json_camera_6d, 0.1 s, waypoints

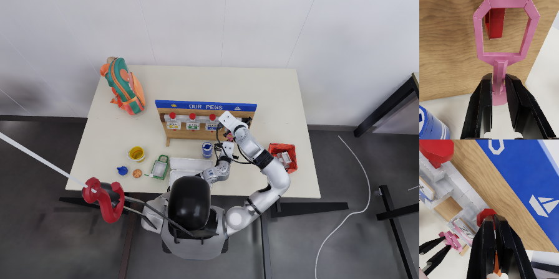R 96 -82 953, -18 -47 87, 67 -70 -24, 0. L 94 11 1070, 24 -71 66, 97 22 -11, 12. Camera 1069, 1 -46 -89
{"right": {"position": [0.096, -0.082, 0.953], "rotation": [-0.721, -0.539, -0.436, 0.671, -0.702, -0.241], "gripper": 0.000}, "left": {"position": [0.094, 0.011, 1.070], "rotation": [0.069, -0.666, -0.743, 0.969, 0.221, -0.108], "gripper": 0.012}}

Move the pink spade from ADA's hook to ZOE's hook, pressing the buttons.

{"right": {"position": [0.096, -0.080, 0.955], "rotation": [-0.726, -0.538, -0.428, 0.663, -0.714, -0.226], "gripper": 0.000}, "left": {"position": [0.094, 0.007, 1.074], "rotation": [0.070, -0.669, -0.740, 0.970, 0.218, -0.106], "gripper": 0.000}}
